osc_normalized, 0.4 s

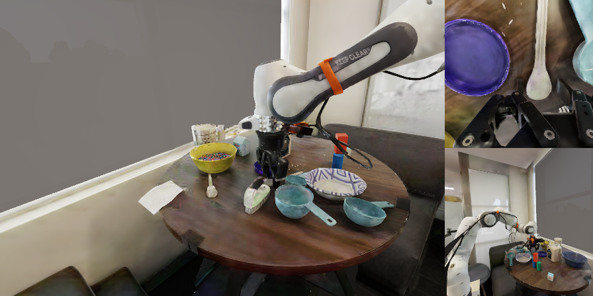R 635 96 11, -1 1 -100, -91 41 1, 53. Camera 302 599 374, 68 -63 -38, -70 -70 -9

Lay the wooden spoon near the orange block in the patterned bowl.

[-0.003, -0.002, 0.001, 0.000, 0.000, 0.000, 0.71]
